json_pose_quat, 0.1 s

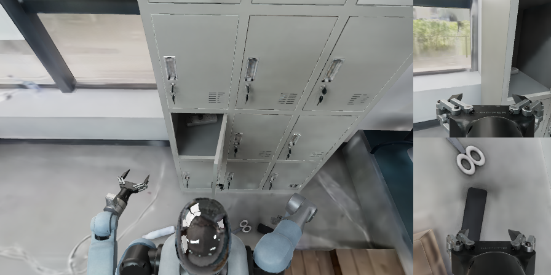R 318 -472 117, 20 -1 -98, 94 -27 20, 85. L 418 330 708, 93 -25 -28, -26 -97 0, 104. Camera -101 -7 1778, 56 1 -83, 2 -100 0
{"right": {"position": [0.318, -0.472, 0.117], "rotation": [0.066, 0.793, 0.602, 0.075], "gripper": 0.085}, "left": {"position": [0.418, 0.330, 0.708], "rotation": [0.078, 0.795, -0.103, 0.593], "gripper": 0.104}}

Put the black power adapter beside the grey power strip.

{"right": {"position": [0.297, -0.477, 0.098], "rotation": [0.068, 0.816, 0.572, 0.051]}}
